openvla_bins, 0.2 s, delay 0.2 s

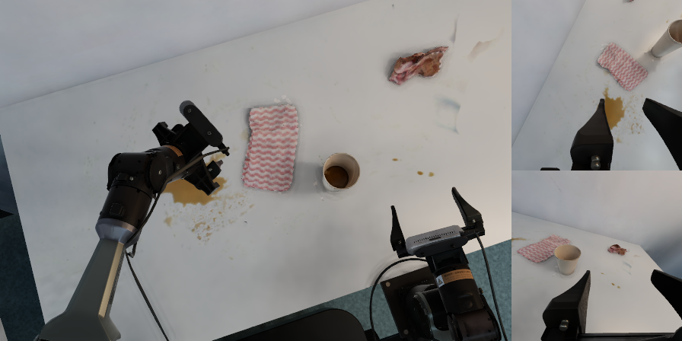R 298 60 867, -14 -82 55, 92 -31 -22, 100. L -91 -33 877, 34 -17 93, 66 75 -11, 57. Camera 1010, 0 -25 -97

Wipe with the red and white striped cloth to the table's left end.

128 128 128 128 128 128 255 144 126 145 124 132 143 124
